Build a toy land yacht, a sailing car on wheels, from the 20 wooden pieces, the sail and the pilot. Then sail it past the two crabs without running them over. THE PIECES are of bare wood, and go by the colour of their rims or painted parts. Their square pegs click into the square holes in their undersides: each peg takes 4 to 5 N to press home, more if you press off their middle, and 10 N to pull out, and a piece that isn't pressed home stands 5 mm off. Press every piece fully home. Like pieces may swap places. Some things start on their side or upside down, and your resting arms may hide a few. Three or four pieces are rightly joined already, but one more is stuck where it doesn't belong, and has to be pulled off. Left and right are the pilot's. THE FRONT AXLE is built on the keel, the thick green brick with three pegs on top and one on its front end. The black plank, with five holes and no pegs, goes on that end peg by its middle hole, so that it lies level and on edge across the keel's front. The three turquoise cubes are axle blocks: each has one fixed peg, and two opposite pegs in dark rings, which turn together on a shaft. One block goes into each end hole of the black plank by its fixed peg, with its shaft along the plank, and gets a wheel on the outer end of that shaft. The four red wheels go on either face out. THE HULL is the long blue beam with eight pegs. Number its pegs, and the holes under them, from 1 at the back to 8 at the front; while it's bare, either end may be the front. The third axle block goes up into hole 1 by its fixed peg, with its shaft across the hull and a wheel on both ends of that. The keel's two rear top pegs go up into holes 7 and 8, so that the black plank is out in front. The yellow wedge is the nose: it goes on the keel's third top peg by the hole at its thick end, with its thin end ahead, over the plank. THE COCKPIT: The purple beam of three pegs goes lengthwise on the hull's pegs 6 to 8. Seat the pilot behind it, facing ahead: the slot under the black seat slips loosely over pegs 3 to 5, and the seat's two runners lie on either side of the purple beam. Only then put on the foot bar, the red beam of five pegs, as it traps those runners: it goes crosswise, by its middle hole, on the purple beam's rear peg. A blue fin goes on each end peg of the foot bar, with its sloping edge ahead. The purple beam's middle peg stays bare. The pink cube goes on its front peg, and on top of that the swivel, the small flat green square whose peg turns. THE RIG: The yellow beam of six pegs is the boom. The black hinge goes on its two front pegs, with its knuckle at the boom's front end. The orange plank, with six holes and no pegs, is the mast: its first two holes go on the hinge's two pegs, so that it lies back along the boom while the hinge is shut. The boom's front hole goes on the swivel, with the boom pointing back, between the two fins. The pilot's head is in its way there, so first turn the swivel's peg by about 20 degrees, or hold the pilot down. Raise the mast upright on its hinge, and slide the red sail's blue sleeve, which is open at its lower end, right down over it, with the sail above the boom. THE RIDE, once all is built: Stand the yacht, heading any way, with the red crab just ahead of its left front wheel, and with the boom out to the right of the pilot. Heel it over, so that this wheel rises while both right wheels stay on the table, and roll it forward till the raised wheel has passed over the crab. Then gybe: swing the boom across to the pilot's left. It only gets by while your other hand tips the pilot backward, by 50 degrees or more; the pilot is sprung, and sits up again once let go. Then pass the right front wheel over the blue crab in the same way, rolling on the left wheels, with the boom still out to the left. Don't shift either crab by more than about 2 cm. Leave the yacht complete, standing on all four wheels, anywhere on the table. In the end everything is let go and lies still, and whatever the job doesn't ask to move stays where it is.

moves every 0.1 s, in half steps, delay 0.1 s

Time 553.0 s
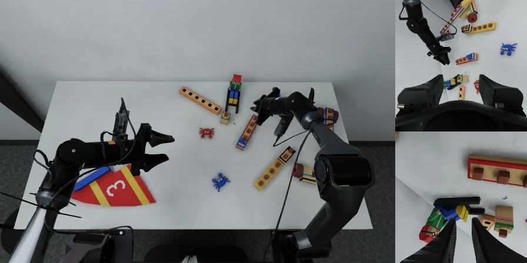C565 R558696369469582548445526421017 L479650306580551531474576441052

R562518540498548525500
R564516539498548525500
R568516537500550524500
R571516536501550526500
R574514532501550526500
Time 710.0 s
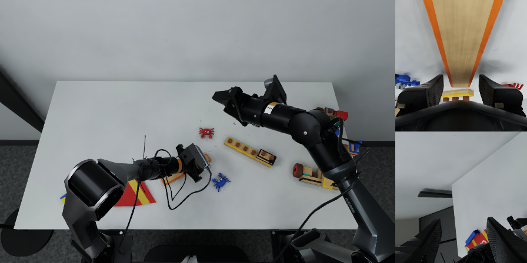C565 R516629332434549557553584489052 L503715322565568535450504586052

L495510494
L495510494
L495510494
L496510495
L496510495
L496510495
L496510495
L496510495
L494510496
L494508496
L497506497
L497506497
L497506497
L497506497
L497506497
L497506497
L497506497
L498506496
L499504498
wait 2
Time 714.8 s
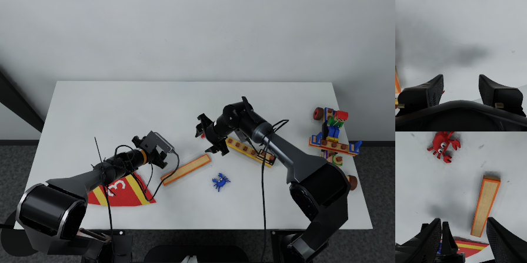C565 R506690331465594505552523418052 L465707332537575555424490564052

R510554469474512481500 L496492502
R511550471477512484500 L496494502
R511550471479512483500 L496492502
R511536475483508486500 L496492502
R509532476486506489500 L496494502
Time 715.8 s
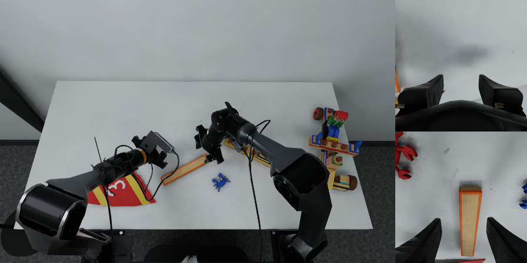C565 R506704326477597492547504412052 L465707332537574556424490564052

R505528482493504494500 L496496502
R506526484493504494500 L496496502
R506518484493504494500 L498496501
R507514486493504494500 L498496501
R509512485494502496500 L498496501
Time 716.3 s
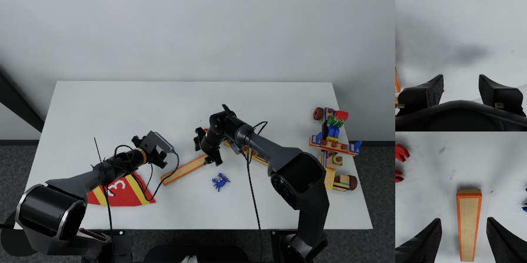C565 R506707326478597492546503411052 L465707332537574556424490564052

R509512485494502496500 L498496501
R509512487494502496500 L498496501
R509510487494504496500 L498496501
R509510487494502496500 L498496501
R508510488494502496500 L498496501
R508510488494502496500 L498496501
R509508487494504496500 L498496501
R509510487494502496500 L498496501
R508510488494502496500 L498496501
R508510488494502496500 L498496501
R508508488494502496500 L498496501
R509508487494502496500 L498496501
R509510487494502496500 L498496501
R508508488494504496500 L498496501
R508510488494502496500 L498496501
R508510488494502496500 L498496501
R508508488494502496500
R508510488494502496500
R509510487494502496500
R508508488494502496500
R508508488494502496500
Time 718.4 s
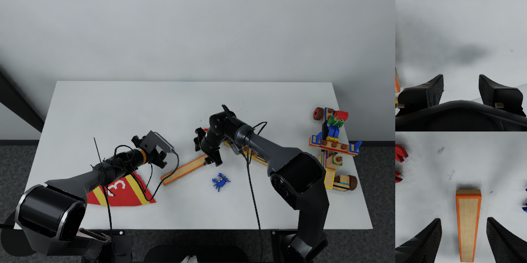C565 R506708325478597492546503411052 L465706332537574556424489564052

R508508488494504496500
R508510488494504496500
R508510488494502496500
R506518484493502494500
R502526481490502493500
R502524481490502493500
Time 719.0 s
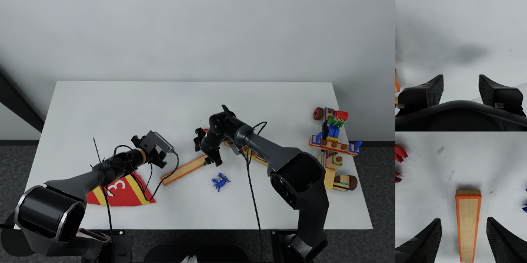C565 R506708325478597491546502411052 L465706332537574556424489564052

R501524484493504494500
R500522487496504495500
R501522488496504495500
R503526488494502496500
R506528484494502496500
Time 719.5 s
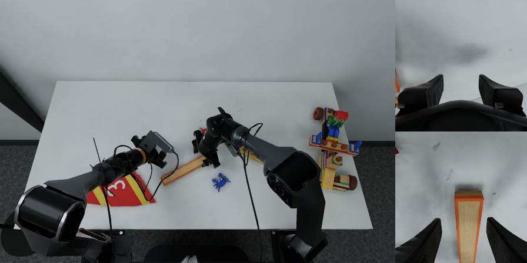C565 R504711325479597491546502411052 L465706332537574556424489564052

R506522484494502496500
R506520484494502496500
R504518485494502496500
R506516484494502496500
R506514484494502496500
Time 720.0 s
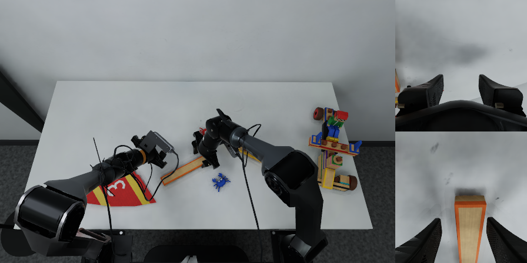C565 R504714325479597491546502411052 L465706332537574556424489564052

R508512483494502496500
R508510483494502496500
R508510483494502496500
R506510484494502496500
R506510484492502497464
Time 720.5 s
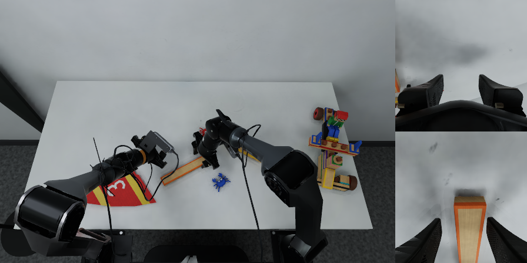C565 R504714325479597491546502411052 L465706332537574556424489564052

R506508484492502497464
R507508486494502496479
R507508486494502496487
R507508486494502496487
R507508486494502496487
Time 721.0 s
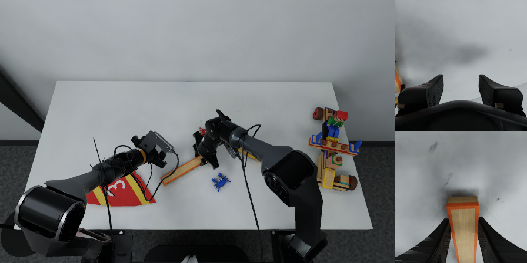C565 R504714325479597491546502411031 L465706332537574556424489564052

R507508486494502496490
R507508486494502496490
R505508487494502496490
R505508487494502496490
R506508489495502498490
R506508489495502498490
R506508489495502498490
R506508489494502496490
R506508489494502496490
R506508489495502498490
R506508489495502498490
R506508489495502498490
R506508489494502496490
R506508489495502498490
R506508489495502498490
R506508489495502498490
R506508489495502498490
R506508489495502498490
R507508490
R514476496497504497490
R520446504
R545444512500510496490
R564444530505514496490
R576454542509516496490
R585462538508516494490
R588464534508516494490
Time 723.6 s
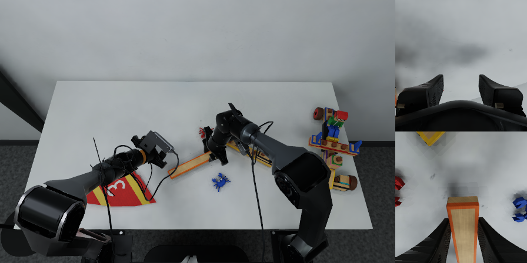C565 R514708327481598491538499408031 L465706332537574556424489564052

R585462532508516494490
R584456530510516493490
R584452525510516493490
R583450524513518494490
R595438520516522493490
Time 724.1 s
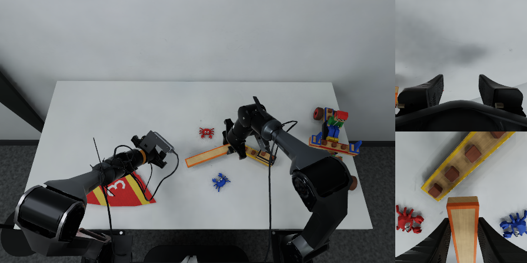C565 R531703332484599498527502404031 L465706332537574556424489564052

R606426520518526492490
R610414514523532492490
R611410507523536494490
R597416495523540496490
R585422490520542500490
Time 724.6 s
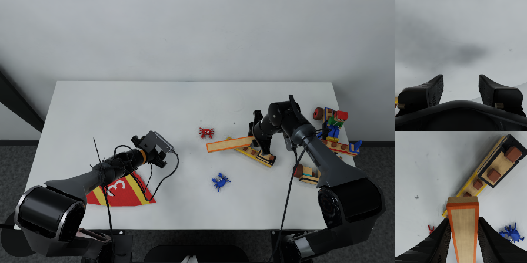C565 R551689334489599513506513401031 L465706332537574556424489564052

R567444483513542505490
R554460480509544509490
R538484478501542513490
R524498480499542516490
R513510481496542520490
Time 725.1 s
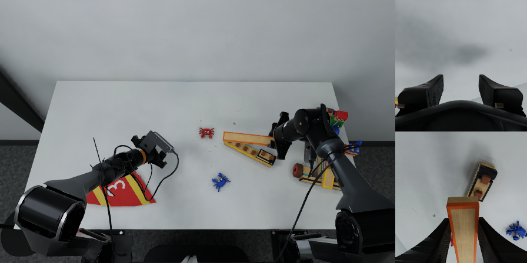C565 R564683329490598519477516404031 L465706332537574556424489564052

R508518483494542520490
R504522489494538520490
R502522495493532519490
R501514502497524512490
R501514506499516507490
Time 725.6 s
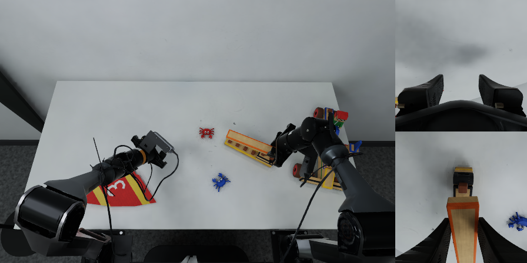C565 R565690323482597514452503412031 L465706332537574556424489564052

R502516508502510504490
R502516510503506501490
R502514510503504501490
R502512510
R502512510503504501490
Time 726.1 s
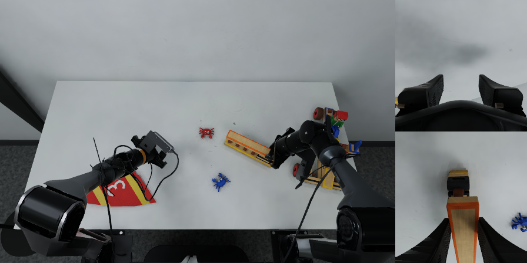C565 R565694322480597513448501415031 L465706332537574556424489564052

R504512509
R504508509
R503500512
R503496512
R503494512
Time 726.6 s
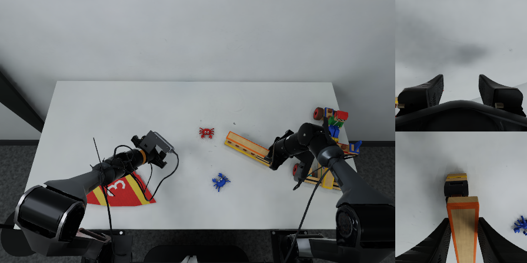C565 R565697322480597512446500416031 L465706332537574556424489564052

R503494512
R503494512
R503494512
R502494510
R502494508
R502494508
R501494506
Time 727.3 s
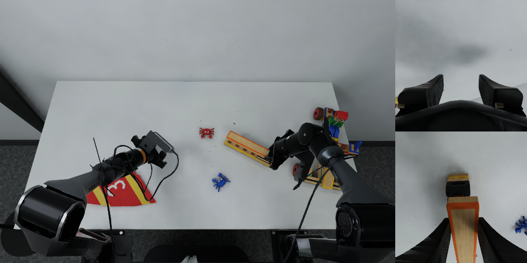C565 R565697322480597513446500416031 L465706332537574556424489564052

R501494506
R501494506
R501494506
R501494506
R501494506
R500496504
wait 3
R500502504503500501490
R502506508505502502490
R503510507
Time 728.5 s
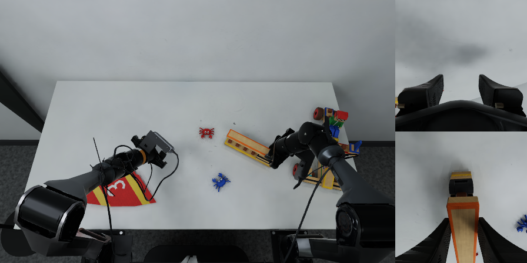C565 R565696324480597515446502416031 L465706332537574556424489564052

R503514501
R500514496
R498512492
R500510491
R500510491
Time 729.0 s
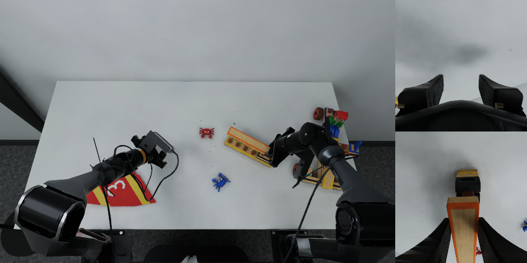C565 R566697325480596518445504416031 L465706332537574556424489564052

R500508491
R500508491
R500508491
R500508491
R500508491
R499506494
R499504498
hold
